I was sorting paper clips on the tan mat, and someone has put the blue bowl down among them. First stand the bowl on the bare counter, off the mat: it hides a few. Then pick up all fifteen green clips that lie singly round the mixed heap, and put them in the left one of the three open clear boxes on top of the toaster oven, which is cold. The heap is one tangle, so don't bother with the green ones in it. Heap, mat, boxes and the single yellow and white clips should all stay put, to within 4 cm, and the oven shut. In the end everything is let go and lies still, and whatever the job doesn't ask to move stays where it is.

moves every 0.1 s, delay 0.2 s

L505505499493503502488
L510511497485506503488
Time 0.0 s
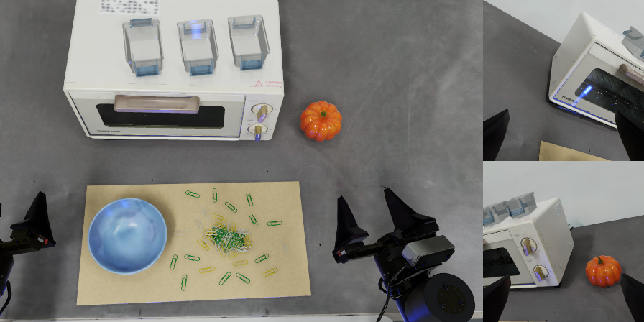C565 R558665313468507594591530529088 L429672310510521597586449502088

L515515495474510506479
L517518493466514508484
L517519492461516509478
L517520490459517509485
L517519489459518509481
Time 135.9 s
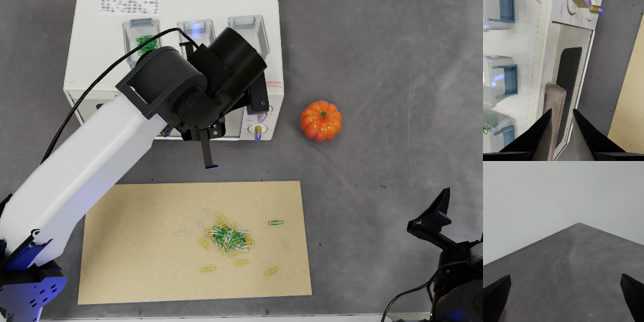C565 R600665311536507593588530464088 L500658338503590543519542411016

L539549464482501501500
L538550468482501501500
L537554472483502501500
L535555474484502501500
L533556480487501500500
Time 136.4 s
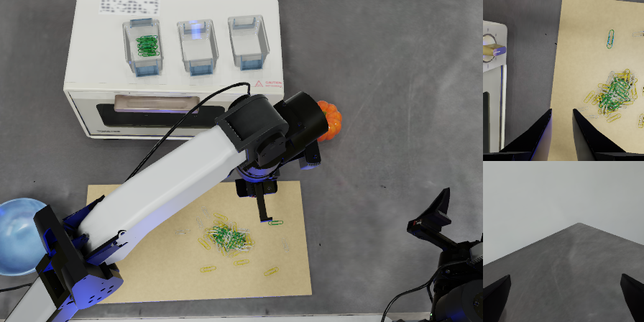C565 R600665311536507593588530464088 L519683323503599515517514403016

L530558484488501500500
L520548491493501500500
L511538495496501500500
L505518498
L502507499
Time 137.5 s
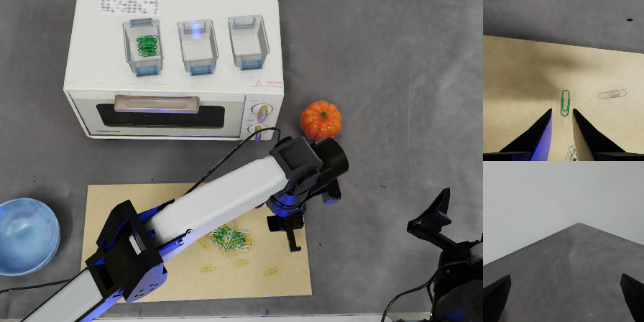C565 R600665311536507593588530464088 L532709317504600499517499401016

hold
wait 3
L499507500500503500500
L498515499500506500500
L499514500501504499500
L503508502501502498500
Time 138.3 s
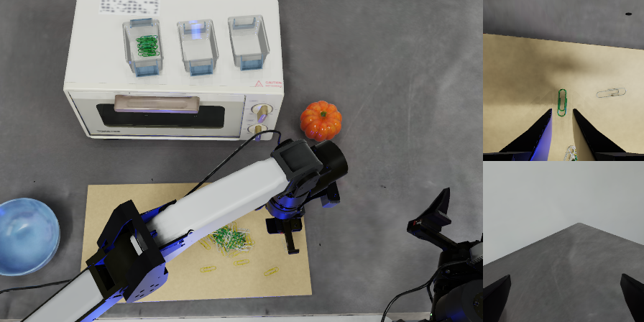C565 R600665311536507593588530464088 L530713315501600497513497401016

L503507502
L502509502
L502509502501500499483
L502508502501500499483
L503508498498500499494
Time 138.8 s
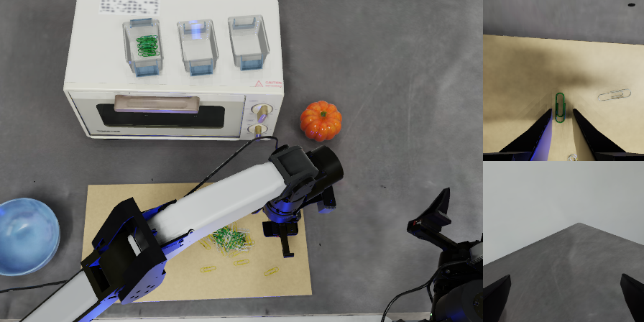C565 R600665311536507593588530464088 L530714317503600501512500401006

L503508497498501499494
L503508497498501499494
L503492497
L503476497
L500479497
L497487499
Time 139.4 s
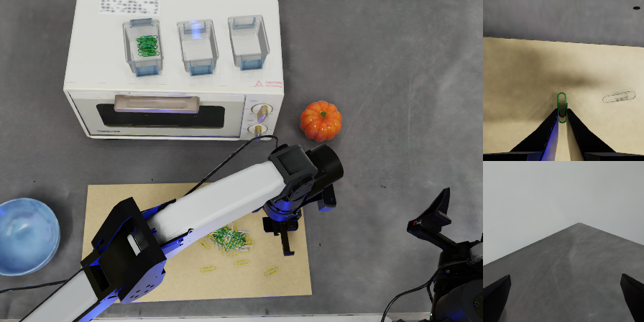C565 R600665311536507593588530464088 L532712316504600499511498401006

L497496500
L498496501
L499497501
L499498501
L499498501
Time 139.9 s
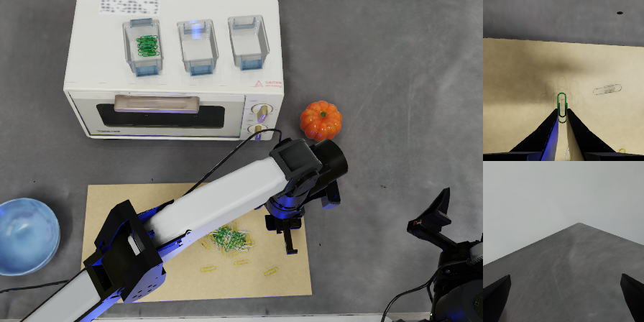C565 R600665311536507593588530464088 L531709316504600498511498401006

L499498501
L499498501
L499498501
L500498501
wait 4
L494485502501499500494
L488472504502499500494
L478454513506499500494
L471445520510498500494
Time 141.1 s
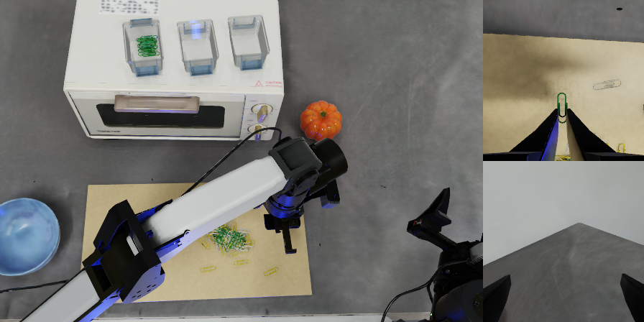C565 R600665311536507593588530464088 L529705316503600499512499401006

L465444527513497500494
L464445530515497500494
L463449532516497501494
L462452533517497501494
L462452535518497500494
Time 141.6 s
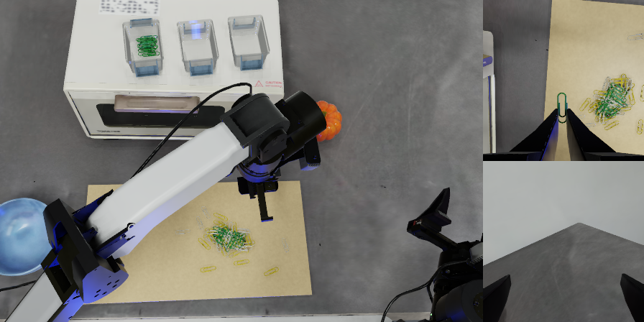C565 R600665311536507593588530464088 L514678328504598520516519403006

L462452537518497500494
L462456540518497500494
L461458541518497500494
L461459544517498500494
L460463547515498500494
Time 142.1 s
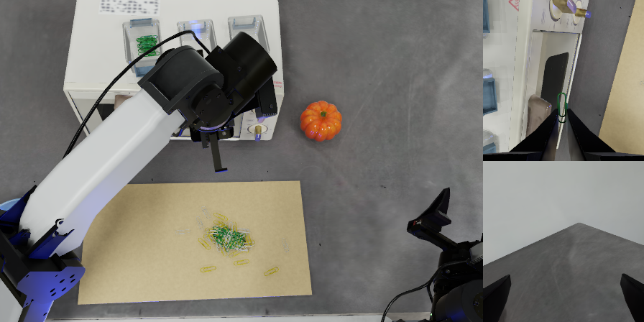C565 R600665311536507593588530464088 L495655345502588547521545413006

L461474550512499500494
L461481554510499500494
L472502549505501500494
L481522541
L494529526
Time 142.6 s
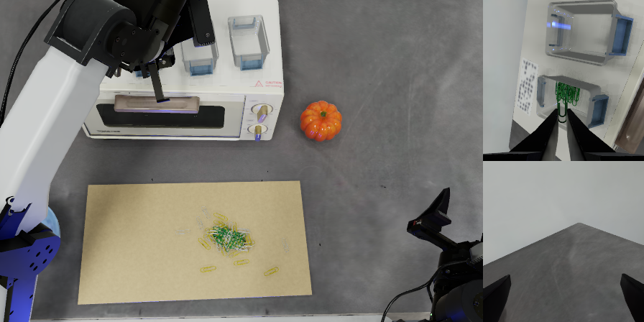C565 R600665311536507593588530464088 L473643368498578562524561424006

L499528517
L504516508502501497494
L504506505503501497494
L504502503502500497494
L503500502
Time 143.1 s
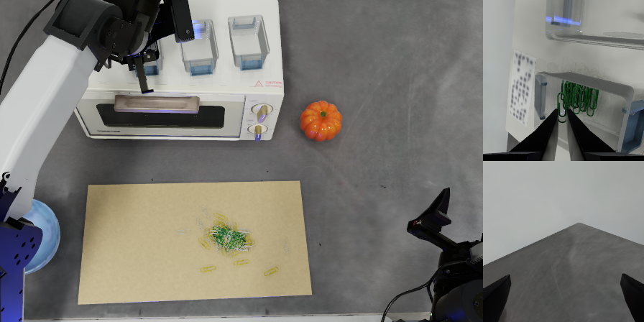C565 R600665311536507593588530464088 L470655374499579561522559423006

L503499502
L503500501
L503500501
L503500501
L502500501
hold
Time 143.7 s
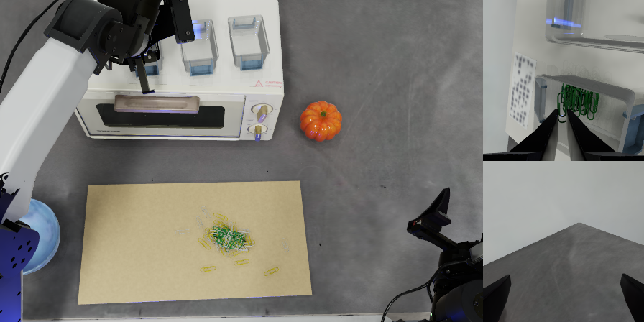C565 R600665311536507593588530464088 L471655375500579561522560423006

hold
hold
hold
L500498500500500500514
L500497500500500500506
L499486498
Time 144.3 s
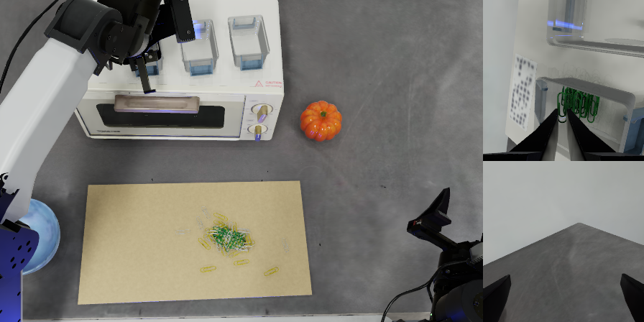C565 R600665311536507593588530464088 L471655375501579562523560423008

L498478496
L491476478
L484480462498500502500
L479486447
L476491441
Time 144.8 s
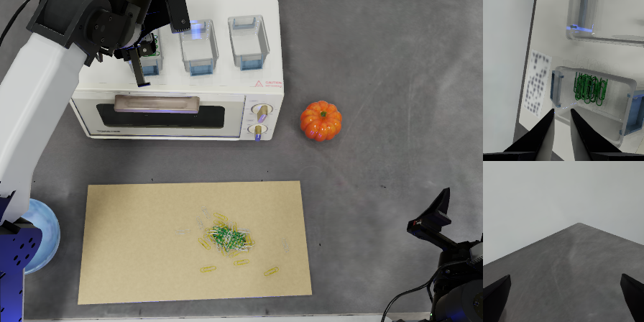C565 R600665311536507593588530464088 L468645368501579562523560423012

L481498452501500500540
L485500465501500500540
L493502483501500501529
L497501494500499501510
hold
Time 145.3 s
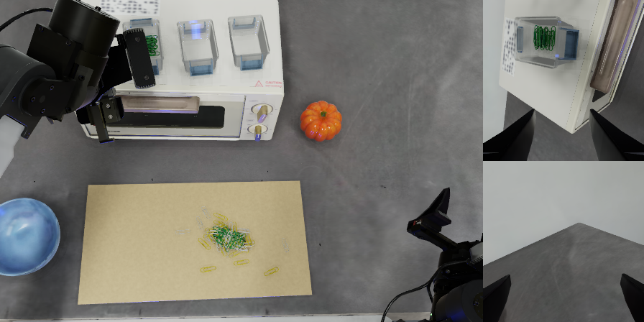C565 R600665311536507593588530464088 L461643347502579562523560423052

hold
hold
hold
hold
hold
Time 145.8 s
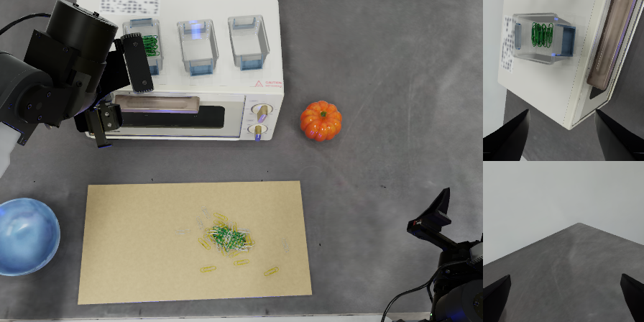C565 R600665311536507593588530464088 L461643347501578562523560423054

hold
hold
hold
hold
hold
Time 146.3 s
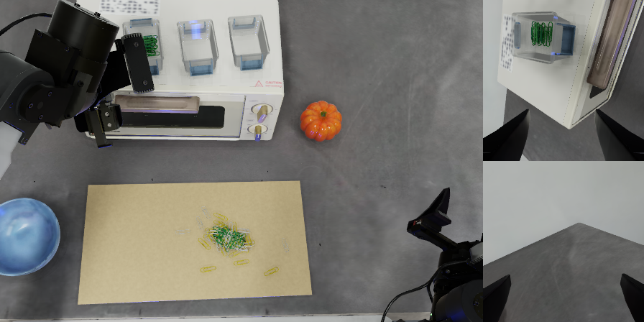C565 R600665311536507593588530464088 L461643347501579562523560423054

hold
hold
hold
hold
hold
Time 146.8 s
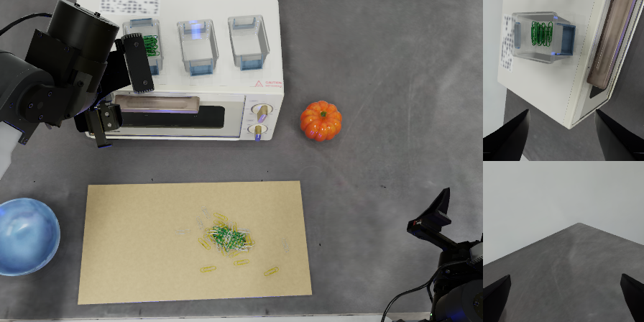C565 R600665311536507593588530464088 L461643347501579562523560423054

done
